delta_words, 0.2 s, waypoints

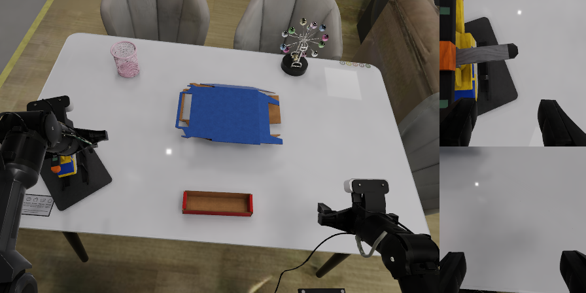R 332 620 217, -1 80 60, 100 -1 3, 74. L -275 615 349, -5 91 40, 97 -5 23, 49. Camera 814, 8 86 51, 100 -9 0

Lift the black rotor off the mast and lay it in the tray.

R right 1 up 1 away 14 tipaway 2 cw 1 open 1 L left 71 up 23 away 5 tipaway 7 ccw 4 tipleft 5 open 1
